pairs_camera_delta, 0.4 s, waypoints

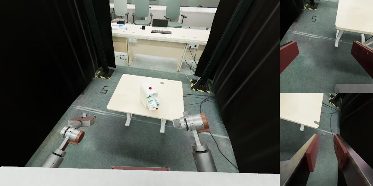R 332 183 783, 44 14 89, 88 -27 -40, 23. L -412 199 930, 1 -6 100, 100 0 -1, 84. Base. Camera 978, 0 -68 -73

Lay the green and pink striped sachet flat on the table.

R: position x=+1 y=+0 z=+0 rotation rx=-0.1 ry=+0.1 rz=+0.1 grip=-1 | L: position x=+1 y=+0 z=+0 rotation rx=+0.0 ry=+0.0 rz=-0.1 | base forward=+19 left=+1 turn_left=+2.2
